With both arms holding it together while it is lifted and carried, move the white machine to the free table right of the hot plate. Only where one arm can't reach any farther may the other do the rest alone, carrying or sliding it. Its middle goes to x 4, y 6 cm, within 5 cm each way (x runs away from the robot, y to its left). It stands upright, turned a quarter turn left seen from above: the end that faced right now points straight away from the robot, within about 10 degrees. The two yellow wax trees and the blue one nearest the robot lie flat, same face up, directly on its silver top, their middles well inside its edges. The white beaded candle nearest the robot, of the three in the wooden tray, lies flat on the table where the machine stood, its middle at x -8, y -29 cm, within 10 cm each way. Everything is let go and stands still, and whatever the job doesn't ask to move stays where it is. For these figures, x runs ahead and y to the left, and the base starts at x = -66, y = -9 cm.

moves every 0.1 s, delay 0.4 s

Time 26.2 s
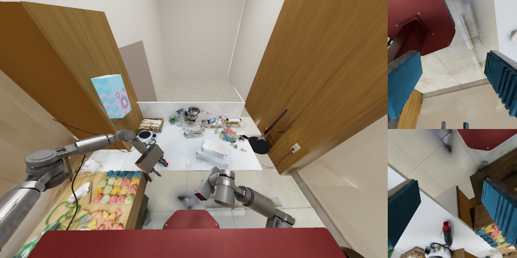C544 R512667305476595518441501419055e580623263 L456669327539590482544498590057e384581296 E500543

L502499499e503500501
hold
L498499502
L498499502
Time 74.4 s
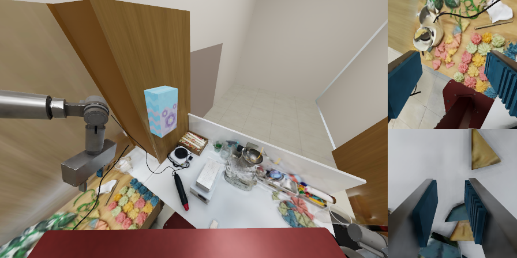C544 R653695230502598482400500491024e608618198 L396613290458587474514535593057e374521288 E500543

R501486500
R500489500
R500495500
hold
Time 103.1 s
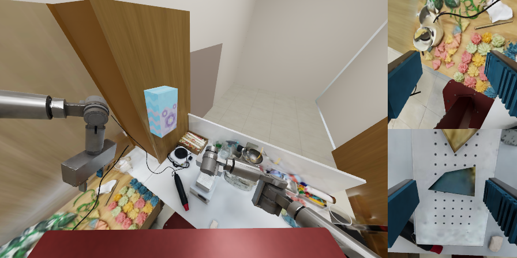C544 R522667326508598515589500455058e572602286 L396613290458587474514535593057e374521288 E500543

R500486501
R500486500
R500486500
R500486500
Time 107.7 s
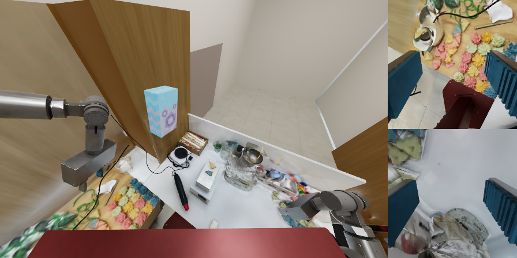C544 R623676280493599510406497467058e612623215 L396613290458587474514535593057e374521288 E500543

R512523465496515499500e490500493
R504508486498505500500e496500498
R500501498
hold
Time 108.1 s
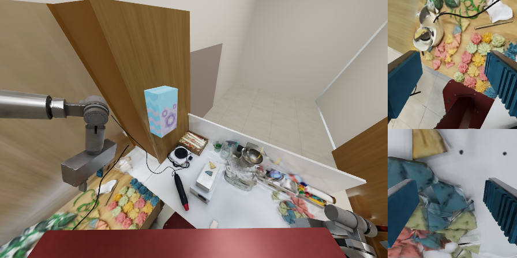C544 R641696262499600504401499517058e604624208 L396613290458587474514535593057e374521288 E500543

hold
hold
R500502498500507500511
R500505497500513500511
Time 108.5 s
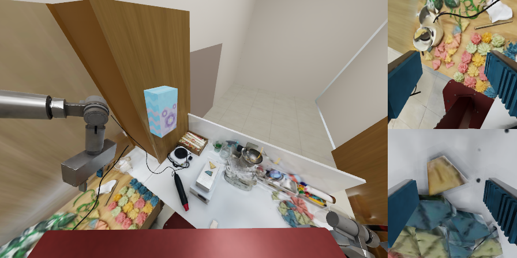C544 R644702253500600500405500530058e601624206 L396613290458587474514535593057e374521288 E500543

R499506497500515500500
R499505497500515500500
R499505497501514500500
R499506497501515500500
R499506497500515500500
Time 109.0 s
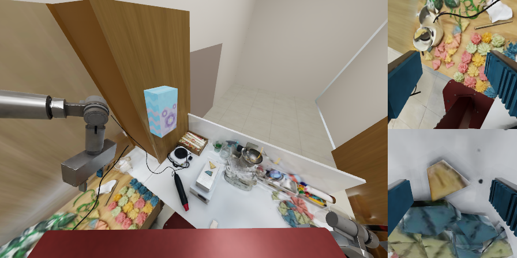C544 R644703252500600499409501542069e599625207 L396613290458587474514535593057e374521288 E500543

R499505497500514500500
R499509498500508500500
R500512500
R500512500
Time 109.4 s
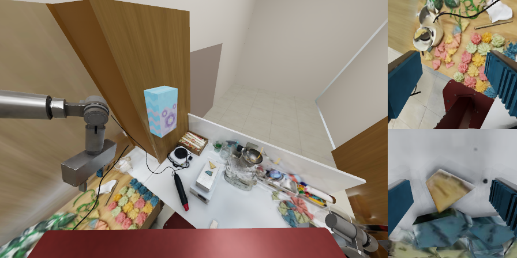C544 R644706250500600500421500562069e596626209 L396613290458587474514535593057e374521288 E500543

R500506500500500500494
R500501501500500500494
R500500501500500500488
R500500500500500500488
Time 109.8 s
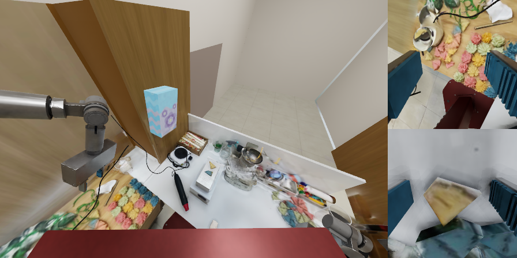C544 R644709250500600500428500569069e594627210 L396613290458587474514535593057e374521288 E500543

R500500500500500500488
R500500500500500500488
R500500500500500500488
R500499500500500500491
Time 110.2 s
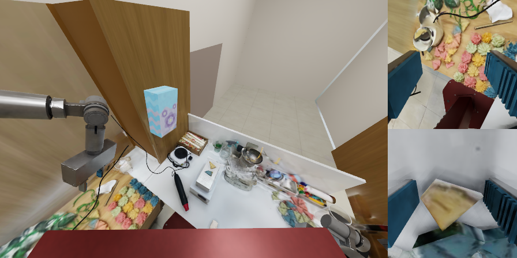C544 R644711250500600500428500569058e594627211 L396613290458587474514535593057e374521288 E500543

R500500500500500500492
R500500500500500500494
R500499500500500500494
R500494500500500500504
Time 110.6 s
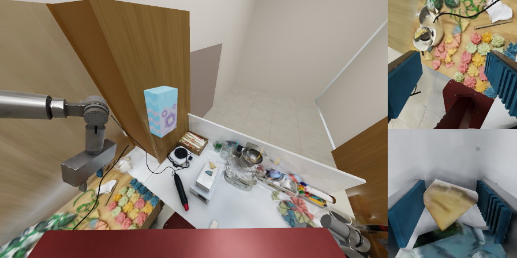C544 R644711250500600500428500569044e594627211 L396613290458587474514535593057e374521288 E500543

R500488500
R500486500
R500486500
R500486500
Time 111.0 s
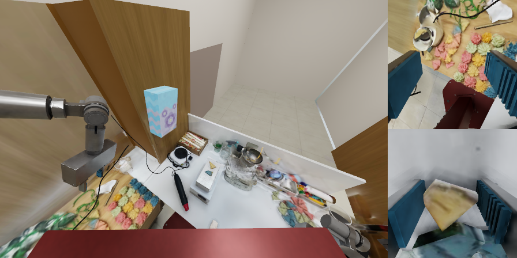C544 R644711250500600500428500569044e594627210 L396613290458587474514535593057e374521288 E500543

R499486500
R500486500
R500487500
R500487500
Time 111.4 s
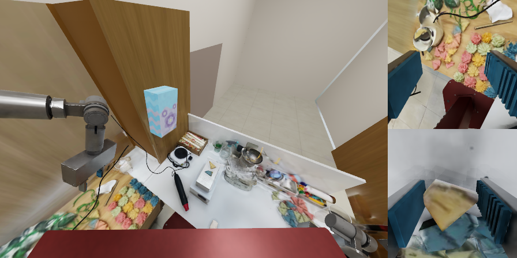C544 R644705250500600500428500569044e594627210 L396613290458587474514535593057e374521288 E500543

R500486500
R500486500
R500486499
R500486500
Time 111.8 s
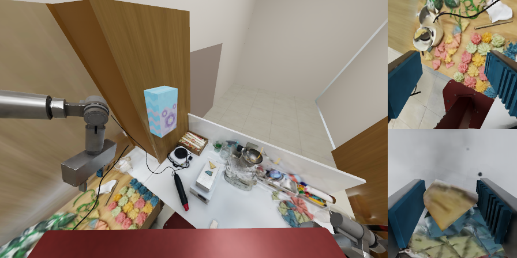C544 R644700250500600500428500570044e595626209 L396613290458587474514535593057e374521288 E500543

R500486500
R500486500
R500487500
R500487500
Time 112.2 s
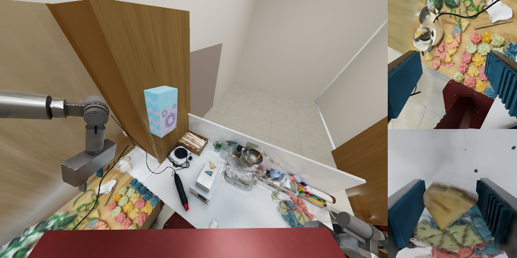C544 R644693250500600500428500570044e596626209 L396613290458587474514535593057e374521288 E500543

R500486500
R500486500
R500486500
R500486500
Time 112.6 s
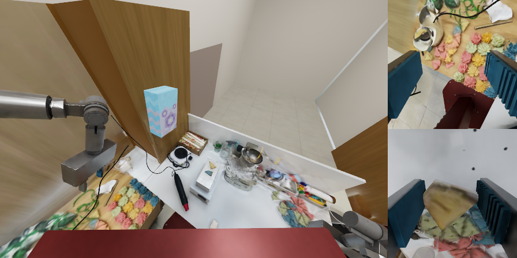C544 R644687250500600500428501570044e597626209 L396613290458587474514535593057e374521288 E500543

R500487500
R500486500
R500486500
R500487500
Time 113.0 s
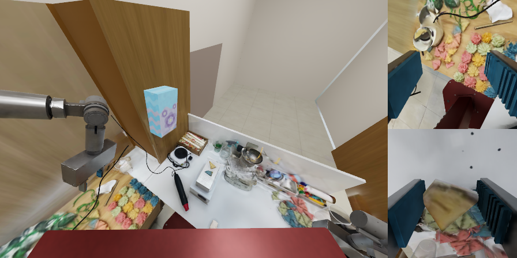C544 R644682249500600499428501570044e599626210 L396613290458587474514535593057e374521288 E500543

R500486501
R500486501
R500486500
R500486500
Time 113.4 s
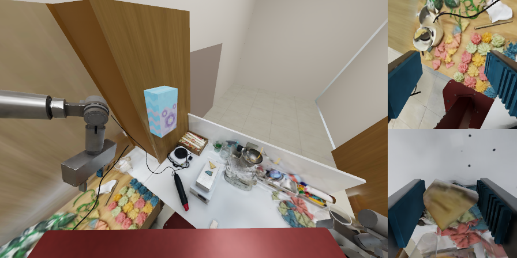C544 R644676249500600499428501570044e601626211 L396613290458587474514535593057e374521288 E500543

R500486500
R500486500
R500487501
R500493501
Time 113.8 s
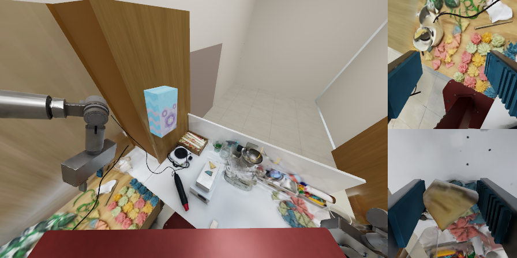C544 R644670249500600499428501570044e604625213 L396613290458587474514535593057e374521288 E500543

hold
hold
hold
R498500503500499501500e500500501
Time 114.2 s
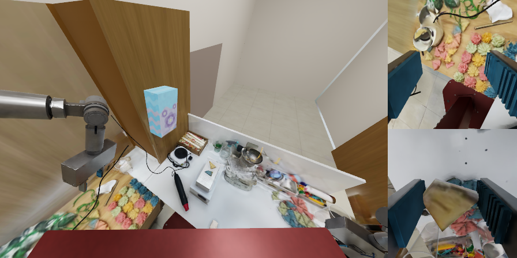C544 R644664250500600499428501570044e607625215 L396613290458587474514535593057e374521288 E500543

R492503511501495502500e499501505
R484507522502489503500e496503509
R475510533503484505500e495504514
R466510542504479507500e495504519
R457510550505474508500e493504523
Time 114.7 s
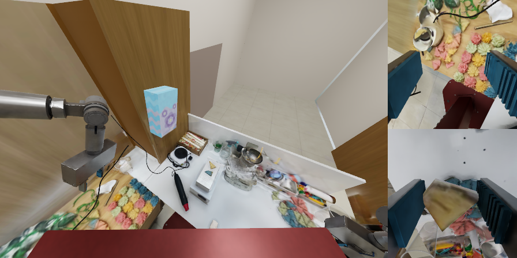C544 R643664251500600500427500568044e607625216 L396613290458587474514535593057e374521288 E500543

R448509555507471508500e491504527
R439506557508468508500e489503530
R431503559508464508500e489502535
R426498556509462507500e488500538
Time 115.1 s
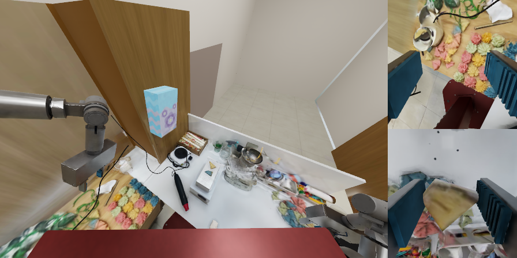C544 R631668266491600503412490546044e605627222 L396613290458587474514535593057e374521288 E500543

R420494551509460507500e486498539
R417490546510459505500e486495541
R416487539510458504500e484492541
R419486530510458502500e483489541
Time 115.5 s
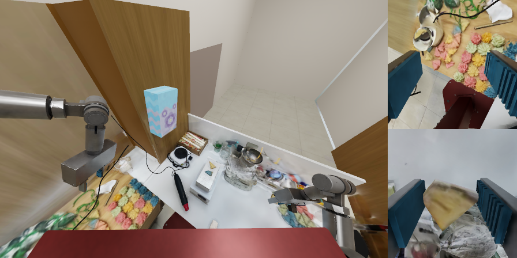C544 R603671290476597505403476494044e600628236 L396613290458587474514535593057e374521288 E500543

R424486524510459501500e483487540
R430487516509460499500e482484538
R437488510510462497500e482482537
R445490506509464496500e482480533
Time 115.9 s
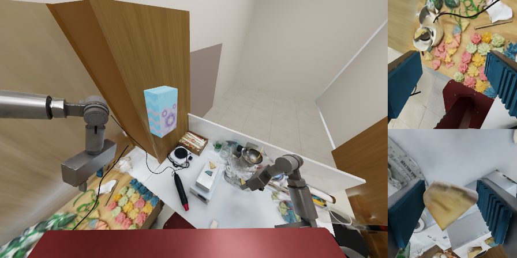C544 R567667308467594500428475435044e594625253 L396613290458587474514535593057e374521288 E500543

R454493503508465494500e481478532
R462495502508468492500e482477529
R470497502507472492500e483478525
R479499503506475492500e484479521
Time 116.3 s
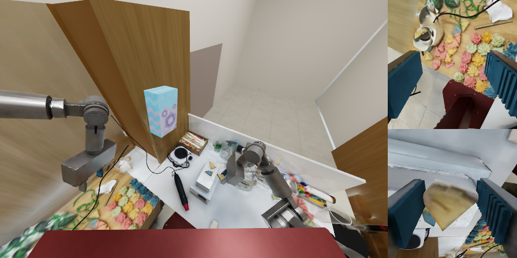C544 R538662314471595494479487403044e586619269 L396613290458587474514535593057e374521288 E500543

R484500504506478491500e485480518
R489500505505482492500e487482515
R494500505504485493500e490485512
R496500505504489494500e492487509
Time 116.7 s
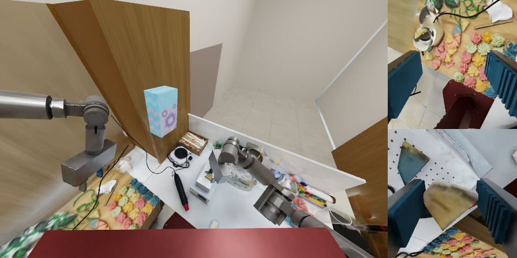C544 R523661315485599494524498403044e578610280 L396613290458587474514535593057e374521288 E500543

R497500504503492496500e494491506
R499500502501495498500e496495503
Re498498501
hold
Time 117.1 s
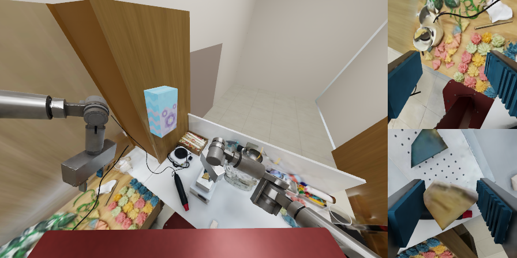C544 R519661317498600498548500412044e573603286 L396613290458587474514535593057e374521288 E500543

hold
hold
hold
R499505500
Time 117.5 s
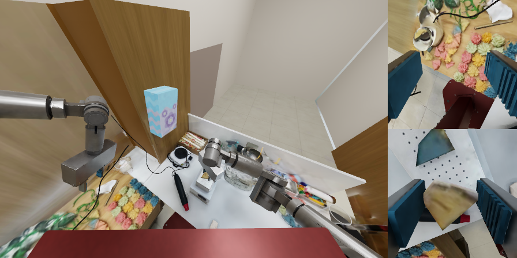C544 R518661318501600500553500416044e571601288 L396613290458587474514535593057e374521288 E500543

R499512500
R500514500
R500513500
R500513500
R500513500
R500513500
R500508500e503498502
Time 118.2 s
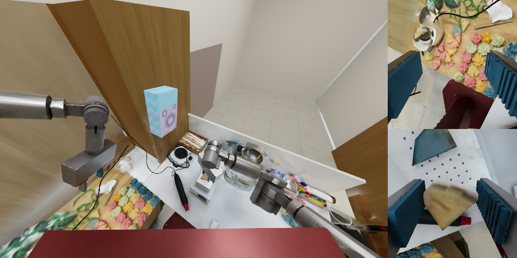C544 R518665318500600500554500416044e571602287 L396613290458587474514535593057e374521288 E500543

R500506500e503497504
R501508500
R500504499500500500518
R500501500500501500518
